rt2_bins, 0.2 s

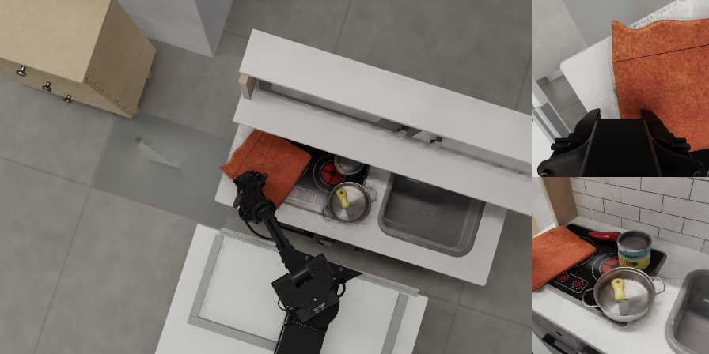R 185 209 49, -1 2 -100, 89 -45 -2, 41. Camera 137 155 1419, 7 2 -100, 31 -95 0

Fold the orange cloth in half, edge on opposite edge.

0 128 129 121 125 130 140 71
